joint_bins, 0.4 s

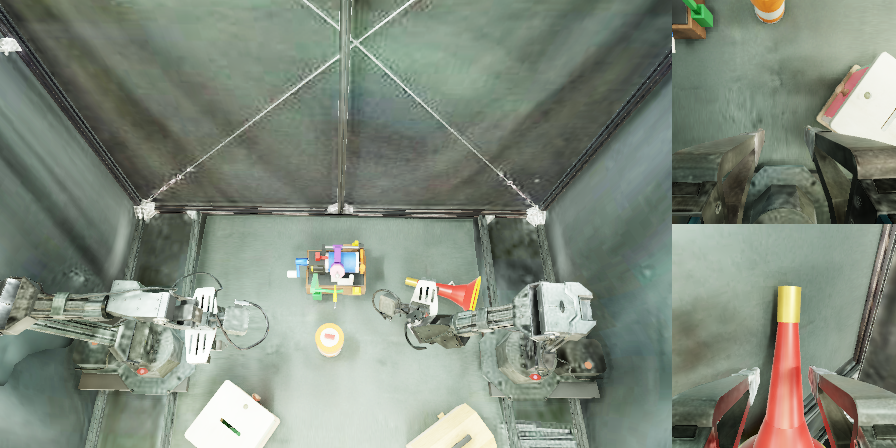R joints -6 8 45 -49 63 36, 167 -240 52, 65 -23 -72, 73 -5 68, 39. L joints -1 -41 36 1 76 -2, 1 254 237, 0 -30 -95, -100 -1 0, 32. Camera -229 12 1245, 45 0 -89, 2 -100 1

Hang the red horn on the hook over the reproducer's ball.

128 129 127 129 128 128 198 128 128 128 128 128 128 159
